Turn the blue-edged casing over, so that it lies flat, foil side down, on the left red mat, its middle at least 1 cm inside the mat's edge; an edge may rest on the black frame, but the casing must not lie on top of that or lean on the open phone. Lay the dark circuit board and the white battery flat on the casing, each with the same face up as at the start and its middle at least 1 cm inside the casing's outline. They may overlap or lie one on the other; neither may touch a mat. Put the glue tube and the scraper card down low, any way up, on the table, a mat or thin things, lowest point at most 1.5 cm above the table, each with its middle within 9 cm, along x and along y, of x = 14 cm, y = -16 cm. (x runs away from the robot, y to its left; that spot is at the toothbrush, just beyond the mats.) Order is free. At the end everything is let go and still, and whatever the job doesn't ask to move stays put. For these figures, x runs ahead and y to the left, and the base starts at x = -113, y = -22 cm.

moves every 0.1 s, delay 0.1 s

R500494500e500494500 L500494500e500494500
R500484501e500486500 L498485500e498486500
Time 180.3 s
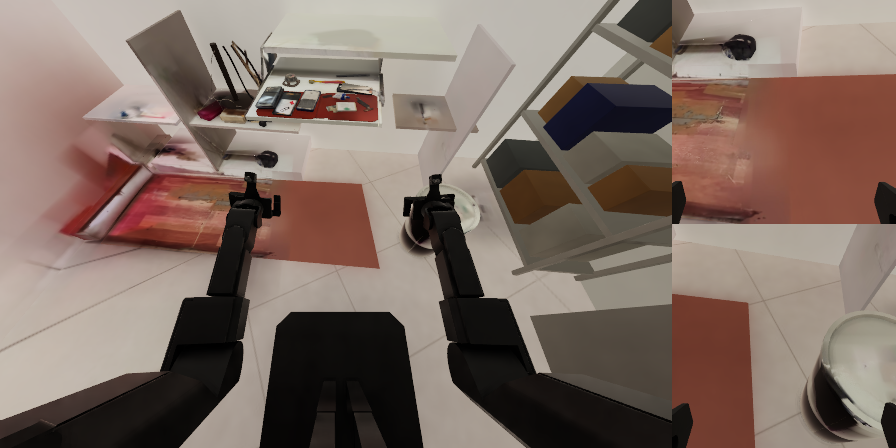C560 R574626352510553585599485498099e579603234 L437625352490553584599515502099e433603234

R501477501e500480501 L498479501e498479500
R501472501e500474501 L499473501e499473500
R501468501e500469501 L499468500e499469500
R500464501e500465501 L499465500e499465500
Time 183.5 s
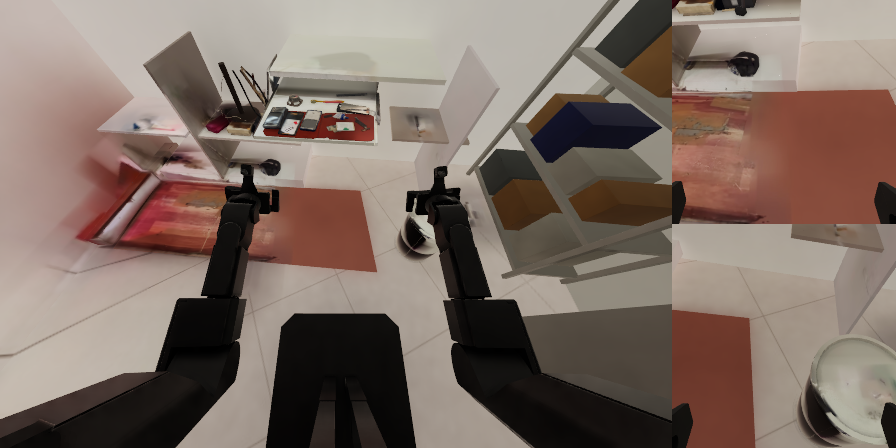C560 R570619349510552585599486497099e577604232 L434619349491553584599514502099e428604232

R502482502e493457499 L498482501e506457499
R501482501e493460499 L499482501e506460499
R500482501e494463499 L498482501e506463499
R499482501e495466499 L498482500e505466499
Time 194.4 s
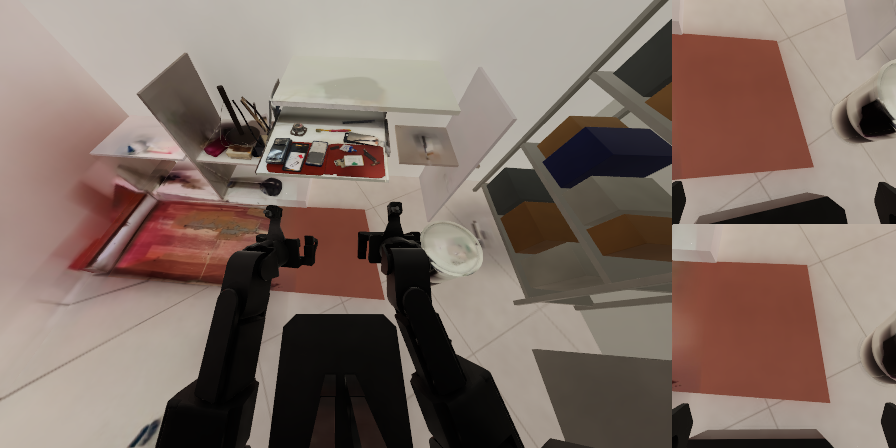C560 R532619310501576565600500499099e563611214 L476619309531572562595474483099e443608206

B519506499
B519506499
B519506499
B520506499
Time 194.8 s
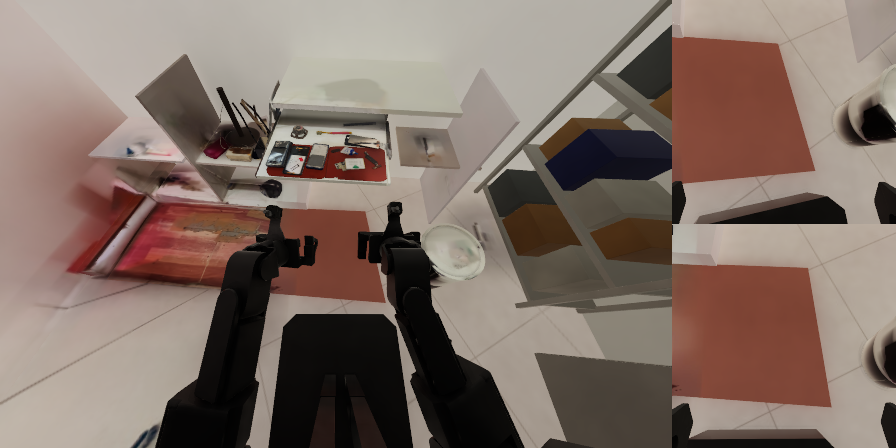C560 R531616306501576565600500499099e562608209 L476616304531572562595474483099e442606201

B520507499
B520507499
B520507499
B520506499
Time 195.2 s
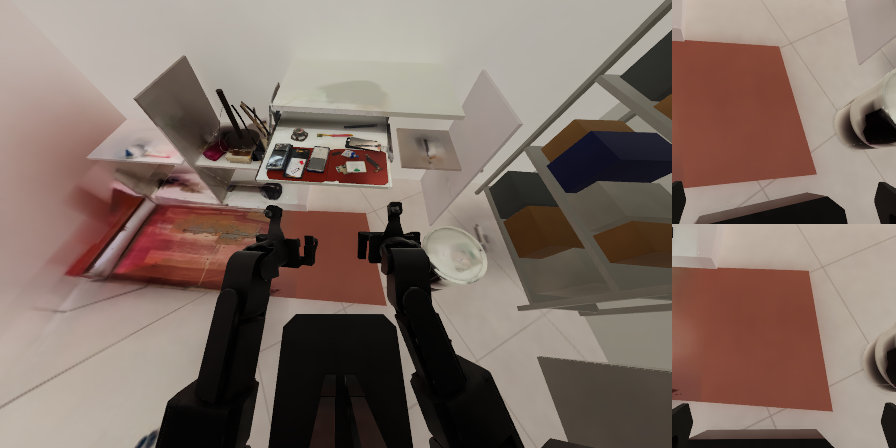C560 R536614305501576565600500499099e567606208 L480614303531572562595474483099e447604200

B520506499
B520506499
B519506499
B519506500
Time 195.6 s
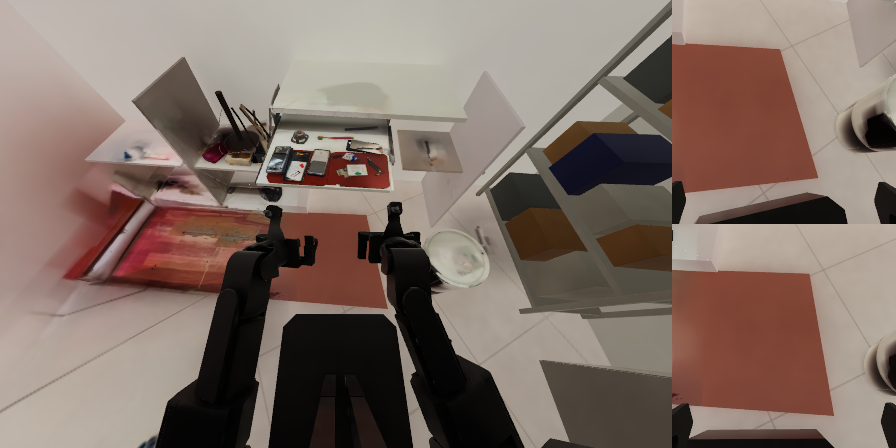C560 R531617304501576565600500499099e562609207 L475617303532572562595474482099e441606200

B519506500
B520506499
B520506499
B520506499
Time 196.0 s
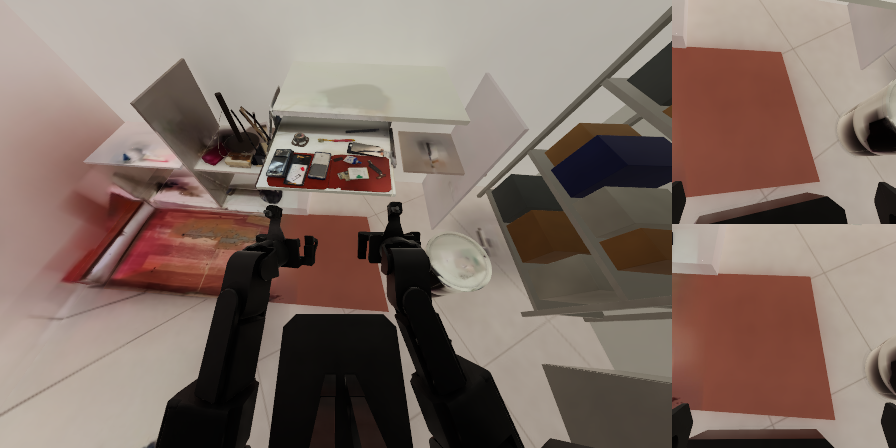C560 R531617305500576565600500500099e563609209 L475617303531572562595474483099e442606200

B520506499
B520506499
B520506499
B520506499
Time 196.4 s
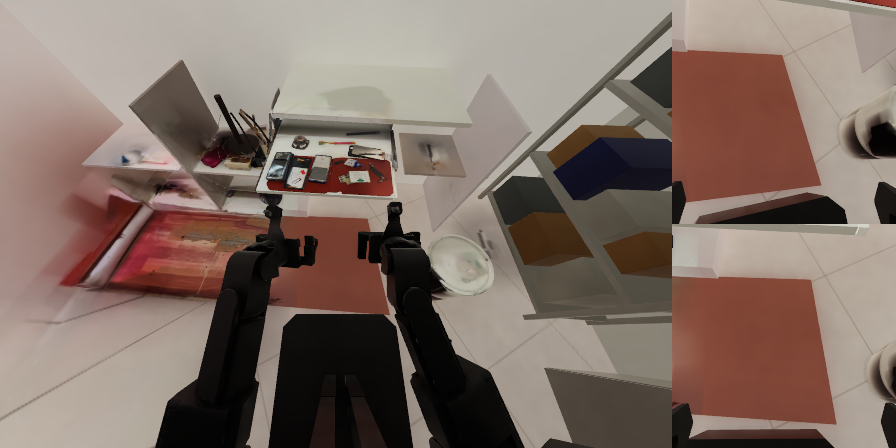C561 R531617306499576565600500501099e564609210 L475617303530572563595474485099e444606199

B519506499
B519507499
B519507499
B520507499
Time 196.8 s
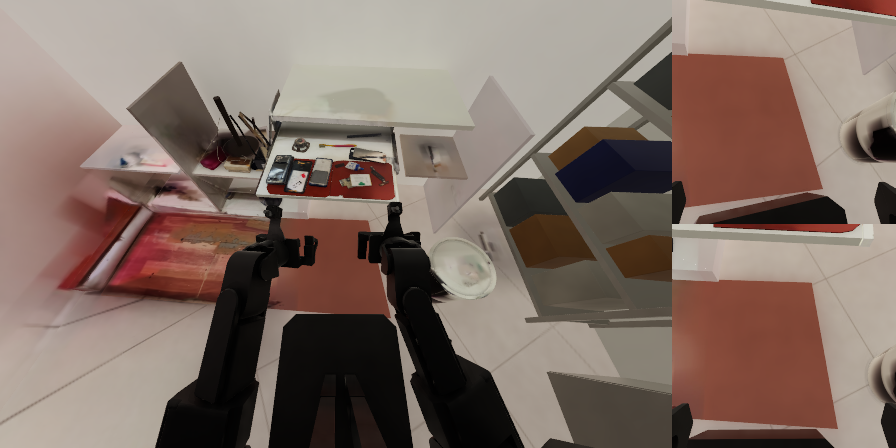C560 R530616308501576565600500499099e561608211 L474616306531572562595474483099e441605203

B520506499
B520506500
B520506500
B520506499
